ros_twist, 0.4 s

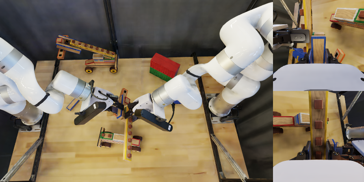R -102 -29 215, -18 71 -68, 23 71 67, 31. L -58 24 210, -19 -71 -68, -17 71 -68, 31. Camera -350 -63 988, 44 0 -90, -4 -100 -2

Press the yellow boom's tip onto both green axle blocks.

right_twist: {linear: {x: 0.000, y: 0.000, z: 0.000}, angular: {x: 0.00, y: 0.00, z: 0.00}}
right_gripper: {position: 0.019}
left_twist: {linear: {x: -0.004, y: -0.013, z: -0.011}, angular: {x: 0.00, y: 0.00, z: 0.00}}
left_gripper: {position: 0.021}
